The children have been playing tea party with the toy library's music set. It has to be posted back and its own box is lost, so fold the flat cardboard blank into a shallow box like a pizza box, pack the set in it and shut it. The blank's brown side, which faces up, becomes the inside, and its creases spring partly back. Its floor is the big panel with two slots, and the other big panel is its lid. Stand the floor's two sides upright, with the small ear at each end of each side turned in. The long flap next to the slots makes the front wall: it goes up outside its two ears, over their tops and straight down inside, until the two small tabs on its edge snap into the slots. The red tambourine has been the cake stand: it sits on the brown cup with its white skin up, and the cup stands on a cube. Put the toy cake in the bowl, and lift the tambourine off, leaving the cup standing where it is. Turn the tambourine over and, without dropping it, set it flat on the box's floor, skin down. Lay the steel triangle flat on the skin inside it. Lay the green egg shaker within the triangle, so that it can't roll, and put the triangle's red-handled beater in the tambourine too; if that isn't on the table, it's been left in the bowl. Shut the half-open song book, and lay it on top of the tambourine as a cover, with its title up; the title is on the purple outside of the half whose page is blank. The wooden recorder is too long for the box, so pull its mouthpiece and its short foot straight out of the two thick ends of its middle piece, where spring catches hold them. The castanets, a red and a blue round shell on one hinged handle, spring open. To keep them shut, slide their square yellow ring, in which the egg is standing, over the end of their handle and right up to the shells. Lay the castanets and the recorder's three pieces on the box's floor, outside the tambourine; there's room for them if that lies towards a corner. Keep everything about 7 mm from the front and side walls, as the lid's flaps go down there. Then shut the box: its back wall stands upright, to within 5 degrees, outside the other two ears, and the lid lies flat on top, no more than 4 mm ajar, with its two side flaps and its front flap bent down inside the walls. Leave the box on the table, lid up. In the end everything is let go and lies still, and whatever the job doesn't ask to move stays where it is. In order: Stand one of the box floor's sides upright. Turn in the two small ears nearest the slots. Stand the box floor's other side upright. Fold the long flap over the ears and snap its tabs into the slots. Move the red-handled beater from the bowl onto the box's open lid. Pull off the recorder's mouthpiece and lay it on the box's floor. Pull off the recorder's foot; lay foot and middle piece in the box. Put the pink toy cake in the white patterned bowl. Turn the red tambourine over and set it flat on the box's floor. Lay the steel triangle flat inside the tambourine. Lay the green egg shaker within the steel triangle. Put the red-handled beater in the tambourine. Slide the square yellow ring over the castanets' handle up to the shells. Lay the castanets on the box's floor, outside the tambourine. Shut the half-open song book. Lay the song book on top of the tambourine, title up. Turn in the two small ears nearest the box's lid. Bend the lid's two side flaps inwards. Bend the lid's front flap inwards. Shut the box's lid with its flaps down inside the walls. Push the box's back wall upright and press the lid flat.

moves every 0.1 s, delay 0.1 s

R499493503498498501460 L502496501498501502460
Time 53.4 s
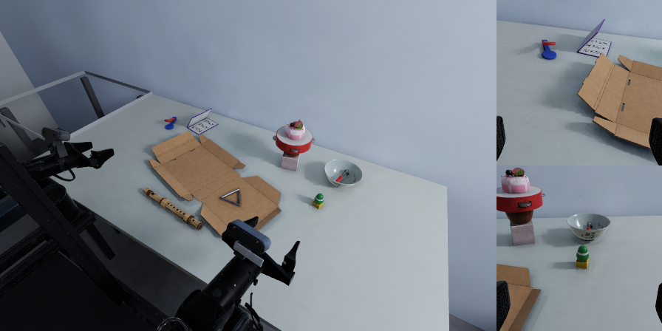C543 R516620326560519578579500439100 L383624409546526585589492454100

R498486507495496501460 L504491501497503505460
R498469517490493502460 L510481504494506511460
R499456525486490501478 L516471508492508515460
R500455531485489500491 L519471511491509515460
R500462533486488500500 L520475513492509514462
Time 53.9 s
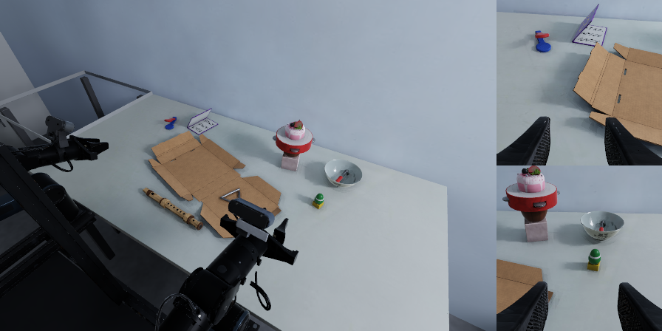C543 R515610332552529580584497446046 L386619410547539579586498450030

R501470533486489499500 L520481514493509514478
R501481523490492499500 L514487510495506510500
R501484526491492500500 L517490511495507508500
R500485532491490501500 L520491514493507509500
R501481539490489501500 L525489517493508511500
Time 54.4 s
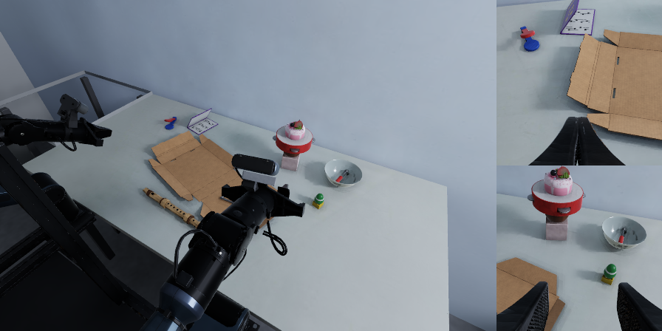C543 R515599343541542581591489459046 L393613415547553571580508440000

R500486529493492500500 L519491513495506507500
R499489530493492500500 L521494514495506507500
R499492535492490500500 L524497517494508509500
R500490542491489500500 L530497520493509511500
R500493531494491500500 L523498514495507508500
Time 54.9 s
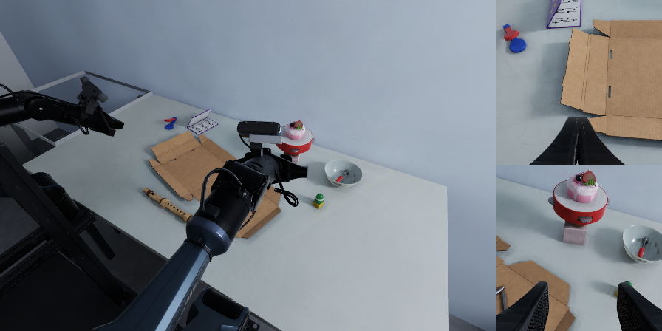C543 R515593359529553580596486474046 L402610422545566560571514431000

R498496532494491500500 L525502514494507507500
R497500536493490500500 L528507516493509508500
R497498543492489500500 L533506520493511510500
R497499532494492500500 L526505514495508507500
R496502532495492500500 L527511513494508507500
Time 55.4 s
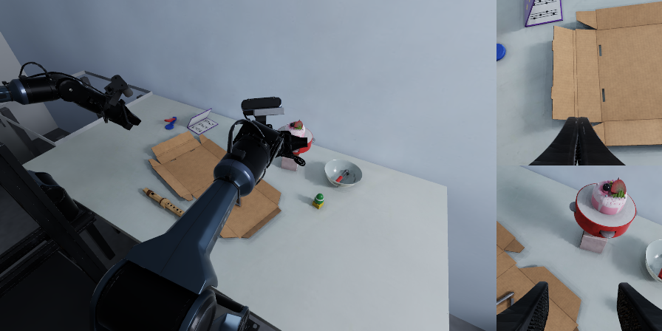C543 R515593374518561577598486488046 L412614429541577549561516423000

R494505535494490500500 L530513514494509507500
R493506542493489500500 L536516517493511509500
R495505531495491500500 L528512511494508506500
R494508530496491500500 L527515510494508506500
R492510532495490501500 L529520510494508506500
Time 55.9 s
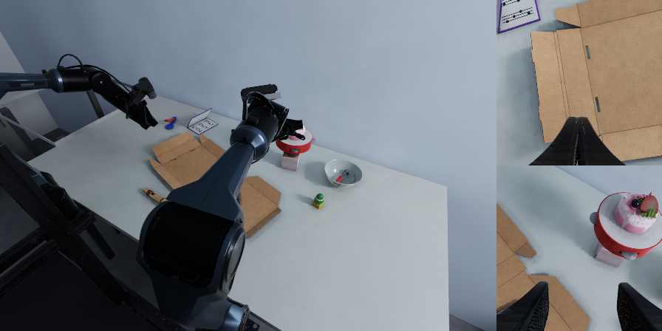C543 R514595386510566574599485500046 L422619435538584539552516416000

R491512539495489501500 L534525513493510507500
R492510530496492501500 L527519509494508506500
R490512528496491500500 L526521507494508505500
R489514530496491500500 L527525506494508506500
R487517535495489500500 L531530507493510506500
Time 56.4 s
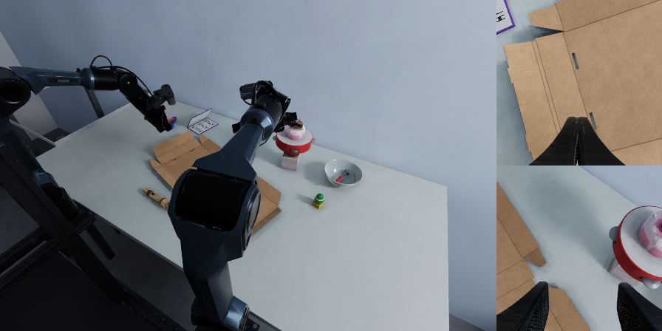C543 R511601400500571570598487514046 L433629440532590528540514409000

R490515527496491500500 L524524504494508505500
R489517526496491501500 L523525502494508505500
R487519528496490501500 L524528502494508505500
R484523533496489501500 L527533502493509505500
R487517523497491501500 L520525500494507504500
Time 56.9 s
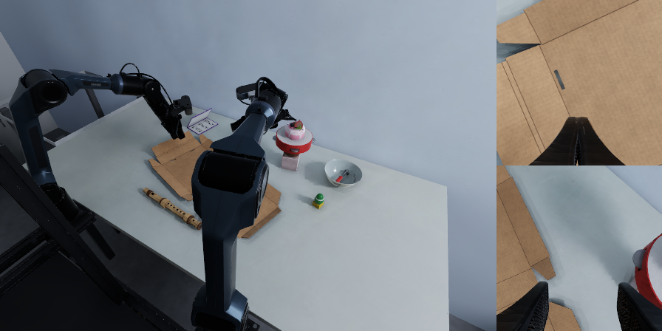C543 R507608411491575566596489526046 L441640442527594519529510405000

R486519522497491500500 L515518498495505503500
R485521523497490500500 L512512498497504502500
R483526527496489501500 L512512498497504501500
R486521519497491501500 L510509497497503501500
R485522517497491501500 L507505497498502500500
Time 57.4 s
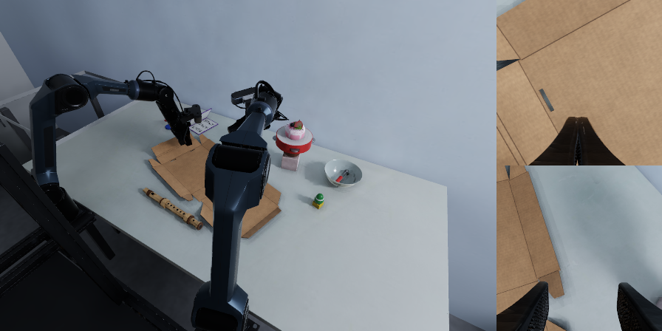C543 R501619422482579559592492539046 L445649443524596512523507403000

R483524519497491501500 L505501497
R480528523497489501500 L505500497
R484522516498491501500 L505499497
R483524513498491501500 L505499497
R482526514498491501500 L504500497
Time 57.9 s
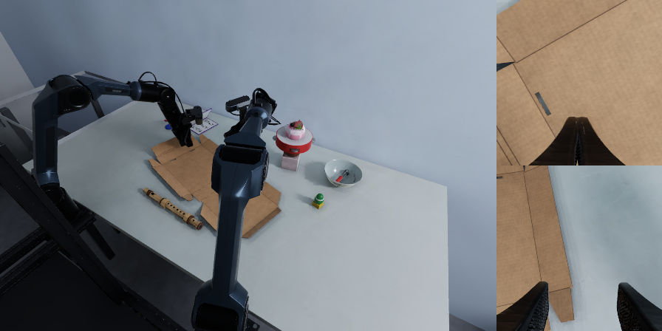C543 R495630429474581553586494550046 L446649443524596512522506403000

R479530517497489502500 L503500498
R483523512498491502500
R483522508498492501500
R485520507499493501500
R486519508499493501500
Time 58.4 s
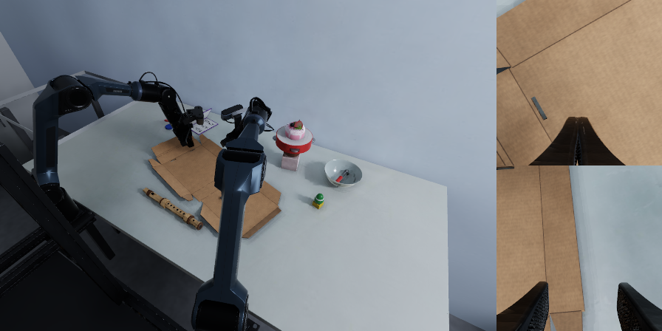C543 R489641434468582548581497559046 L447649442524596511522506403000

R486518506498493501500
R488515504499494501500
R490510503499495501500
R492507503500496501500
R493506503500496501500
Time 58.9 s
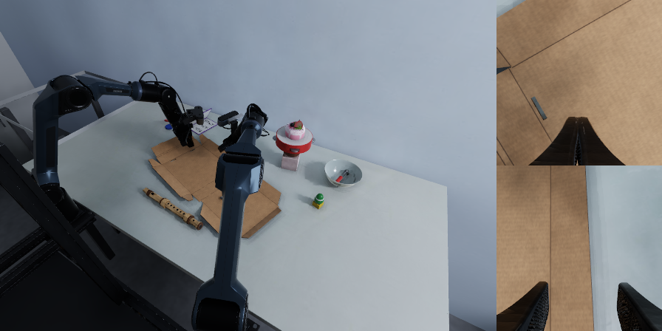C543 R486647435465582544577499563046 L447649442524596511522506403000

R493506502500496501500
R493506501499496501500
R493506501499497501500
R493505501500497501500
R495502501
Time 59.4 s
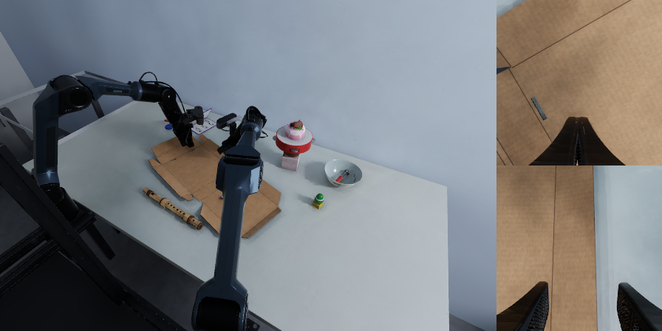C543 R484650436463583542575500566046 L447649442524596511522506403000

R497500500
R498499501
R498499501
R498499500
R498499500
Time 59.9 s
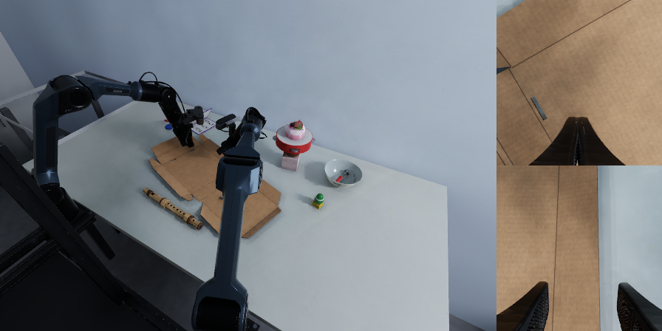C543 R483651436462582542574500567046 L447649442524596511522506403000

hold
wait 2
R500504500 L500505501
R501509501 L500509501
R501520501 L500520501
R501528501499501500500 L500529502
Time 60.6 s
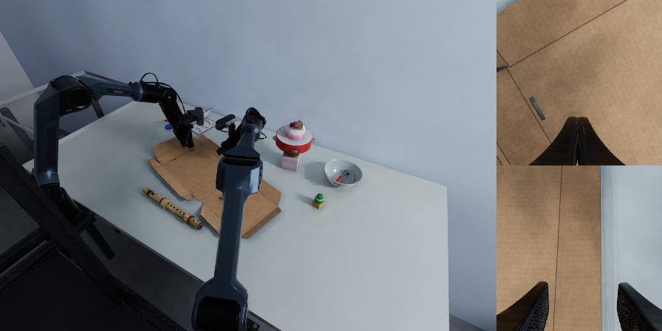C543 R482652436461582542573500568046 L447651442524597511522505402000

R501529501 L498536500500500500500
R502526501 L495539498499500501500
R501515501 L493535496498500503500
R500507501 L491530495497500504500
R498501499 L492522496497499503500
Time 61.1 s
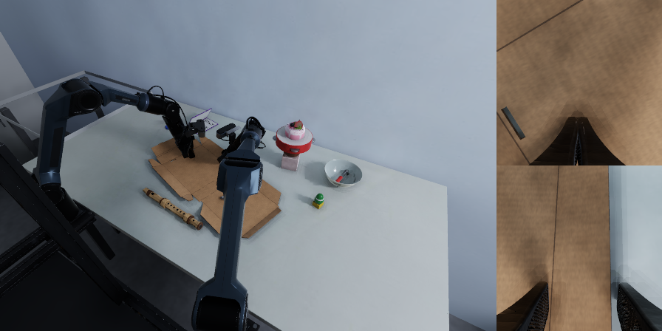C543 R482661436461582541574501568046 L446662441522597509521504402000

R496499496 L492522496497500503500
R494495495 L492521496497500503500
R494489496 L492521496497500503500
R492487494 L492521496497499503500
R491486493 L492521496497499503500
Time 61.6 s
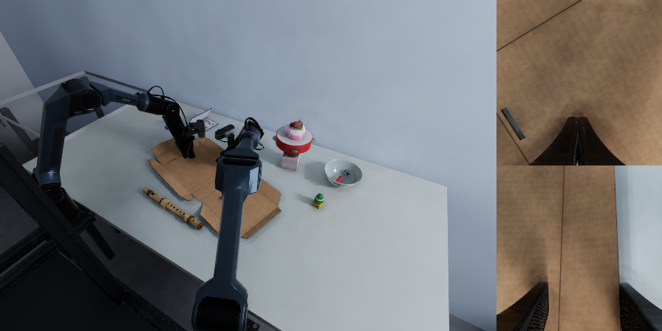C543 R481660434462582542575501567046 L446662441522597509520504402000

R488488491 L492521496497499503500
R487490490 L492521496498499503500
R487496491 L492521496498499503500
R488502491 L492521496497499503500
R490507493 L492521496497499503500
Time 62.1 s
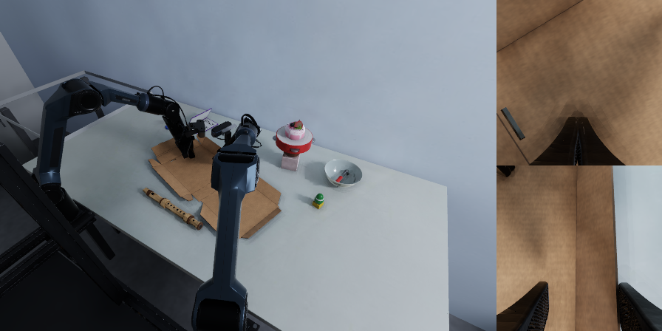C543 R479656432463582543575499566046 L446662441522597509520504402000

R491510494 L492521496498499503500
R493512496 L492521496498499503500
R494512496 L492521496497499503500
R495513496 L492521496497499503500
R495514495 L492521496498499503500
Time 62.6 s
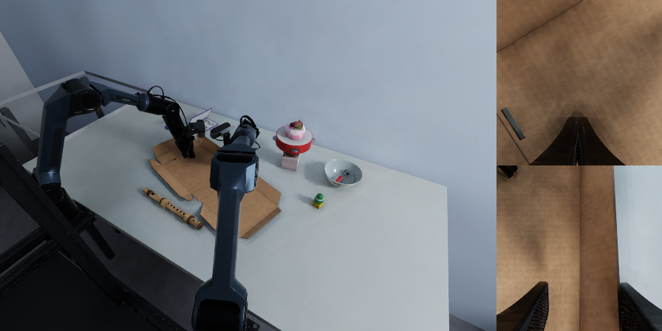C543 R478657432462581544575499566046 L446662441522597509520504402000

R495513495 L492521496498499503500
R496511495 L492521496497499503500
R496509496 L492521496497499503500
R497508496 L492521496498499503500
R496508496 L492521496498499503500
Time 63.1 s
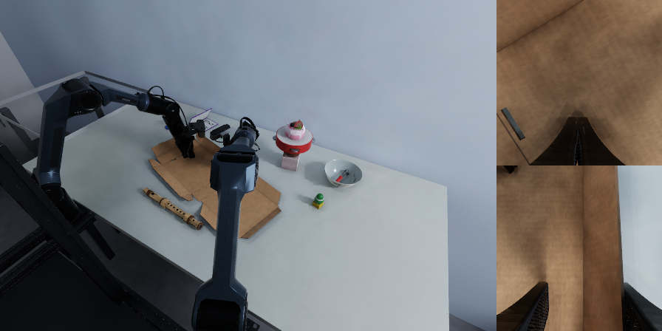C543 R478658432462582544575499567046 L446662441522597509520504402000

R496508496 L492521496497499503500
R497507496 L492521496497499503500
R498504498 L492521496498500503500
R499502499 L492521496498499503500
L492521496497499503500
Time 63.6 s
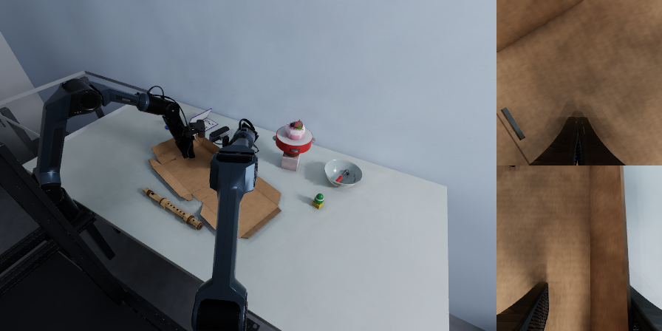C543 R477660431462582542574500567046 L446662441522597509520504402000

L492521496497499503500
L492521496498499503500
R503499501500500500460 L492521496498499503500
R505499503500500500460 L492521496497499503500
R506499504500500500468 L492517496498499503500
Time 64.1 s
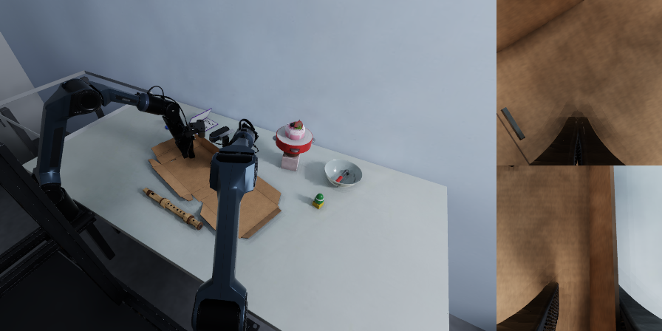C543 R477660432462582543575500567013 L446662441522597509520504402000

R508499505500500500487 L493513497498500503500
R505499502 L495499499499499502500
R504499502 L497486501500499500500
R504499501 L499474508502499499500
R505499501 L502463516505499498500
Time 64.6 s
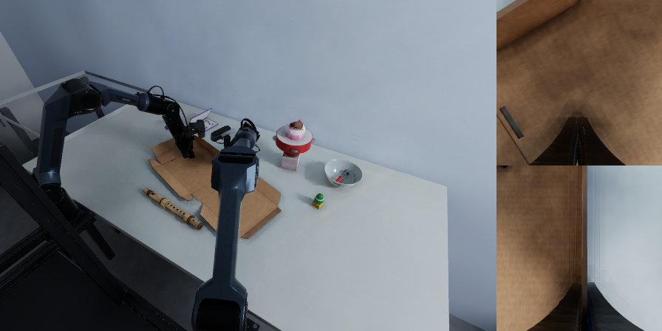C543 R478660432461582542574501567002 L446661441522597507520503402000

R505499501 L502464518505499497500
R505499501 L501472528506498498500
R504499501 L500480537507498499500
R503499501 L499484542507498499500
R502499501 L498490544507498500500
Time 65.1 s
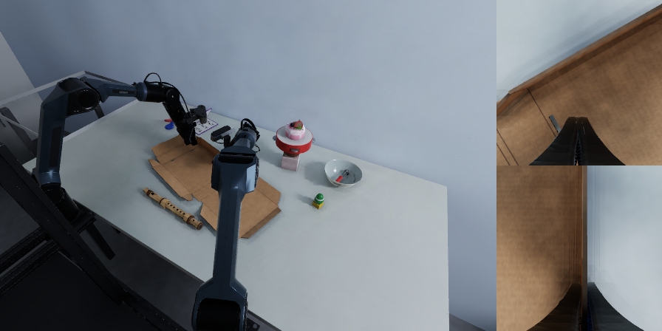C543 R478660432461582542574501567002 L450650451526595515522509403000

R502499501 L498492545507499501500
R502499501 L498493542507499501500
R502499501 L497497534506499501500
R502499501 L495501527505499501500
L495512518503499501500
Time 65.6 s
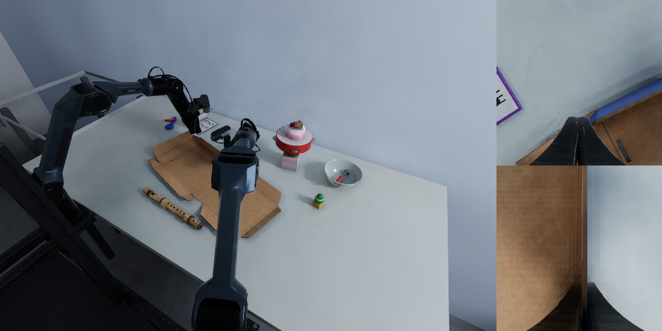C543 R478660432461582542574501567002 L451648465527594522523516404000

L495521512
L496524508
L496523507
L491516503
L488509501
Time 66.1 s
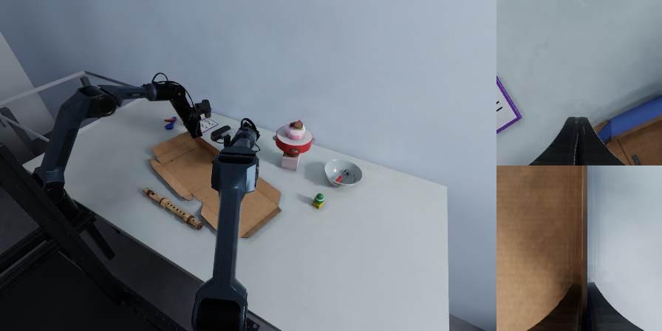C543 R478660432461582542574501567002 L451656466526594522523516404000

L484504497
L482499493
L486497496
L491496495
L493496495
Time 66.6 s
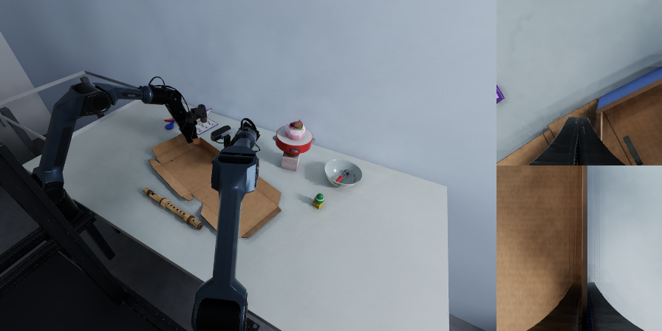C543 R478660432461582542574501567002 L447658463525594522523516404000

L494497494
L495497495
L498497494
L499497493
L500497492
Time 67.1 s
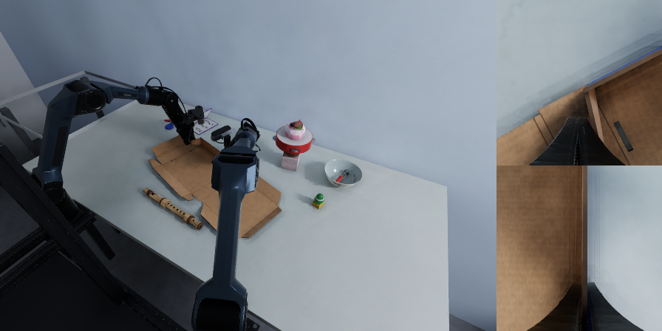C543 R478660432461582542574501567002 L445657460525594523523517404000

L500497494
L500497497
L500496499
L500496500
L500496500
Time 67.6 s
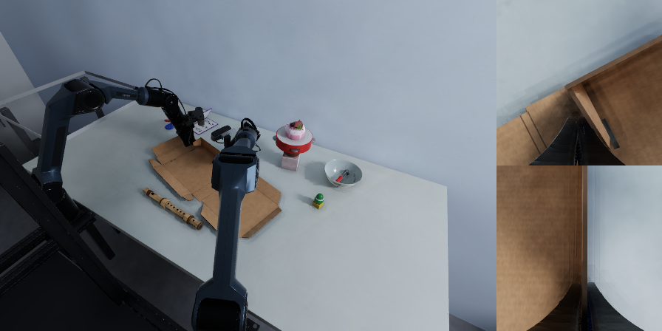C543 R478660432461582542574501567002 L445658458525594522523516404000

L499496501
L499496501
L500497501
L500498501
hold
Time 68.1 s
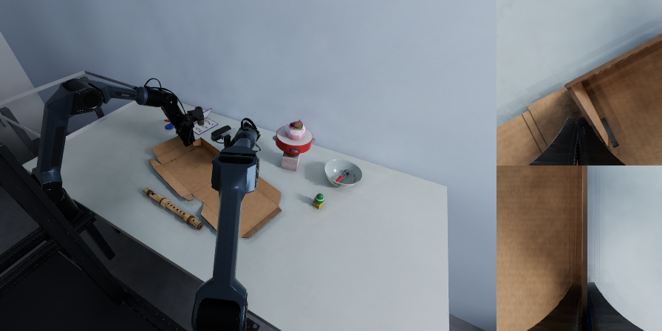C543 R478660432461582542574501567002 L445657458526594524524518404000

hold
hold
L498496504500501500540
L496493508500500500540
L492483510500501500540
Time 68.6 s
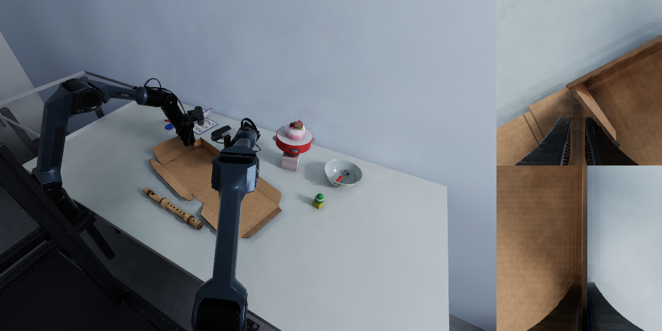C543 R478660432461582542574501567002 L445656458526594524523518405030

L489473512499502500540
L483473504499507502540
L480477494499511504540
L477488485499517506524
L474498479499520508509
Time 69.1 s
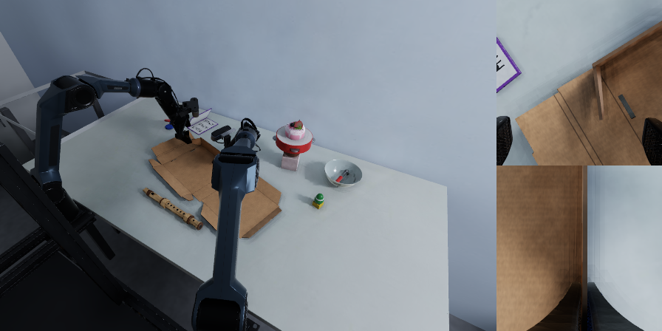C543 R478660432461582542574501567002 L440647459526594524512521403098

L472505475498522509500
L470506476498523509500
L470506476498523509500
L471505477499523509500
L471505476499523509500
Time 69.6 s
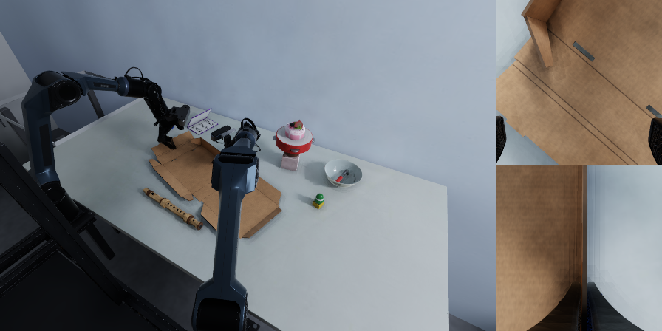C543 R478660432461582542574501567002 L430648450521596516478521405099

L471505476499523509500
L470505477499524510500
L469505478499524510500
L469505478499523510500
L470505478499522510500
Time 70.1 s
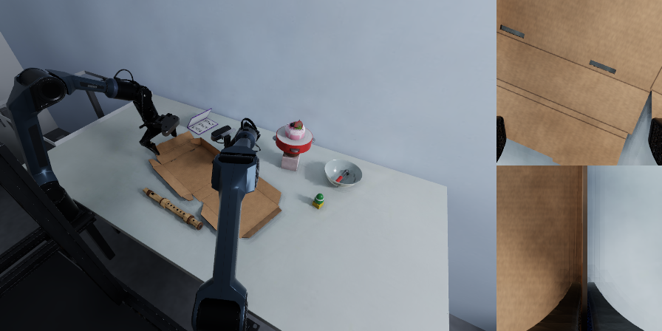C543 R478660432461582542574501567002 L420649441516598512446519418099

L476506483499518508500
L481506488499514506500
L488514493498508504500
L492522497498504503500
L495528500
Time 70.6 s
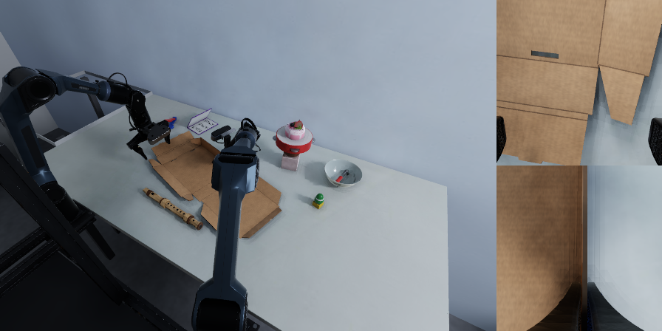C543 R478660432461582542574501567002 L414651436511599510431515429099

L496532501
L497526501
L497518501
L499510503
L501507504
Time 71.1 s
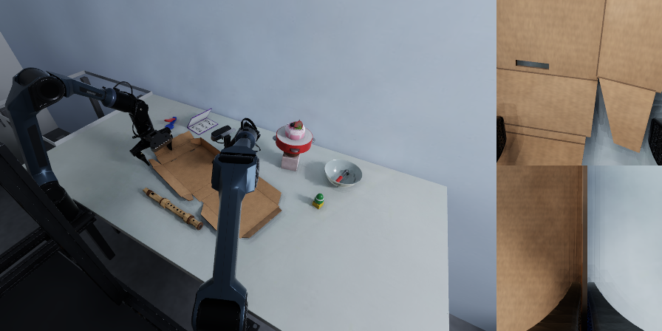C543 R478660432461582542574501567002 L414659436511599509431515429099

L505504506
L508500508
L509495508
L511492507
R497500500 L512490506
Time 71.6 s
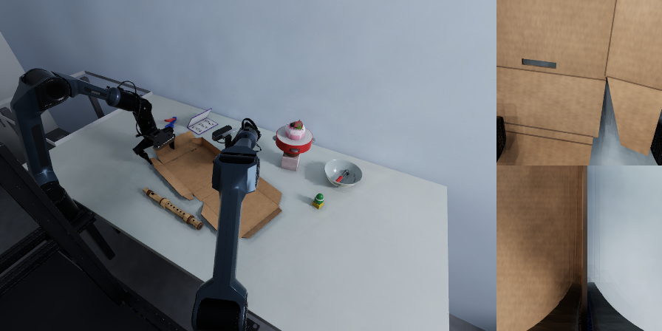C543 R479660433462582543575501566002 L416658439510599509431513429099

R497500500 L514489505
R497500500 L515491504
R497500500 L515494503
R497500499 L513497502
R497500499 L511500501
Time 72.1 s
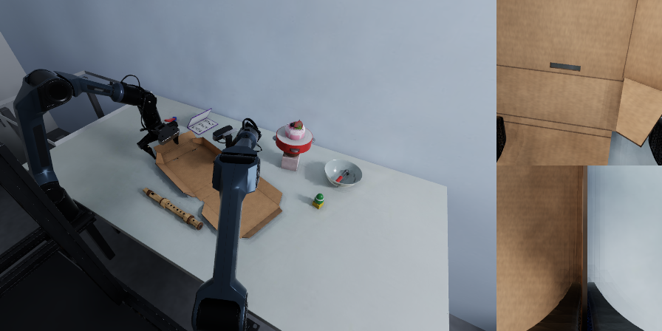C543 R480660433462582543575500566002 L421653440510599510431514429099

R498500499 L510501499
R498500499 L510502499
L507503498
L505503497
L503504497497500502500
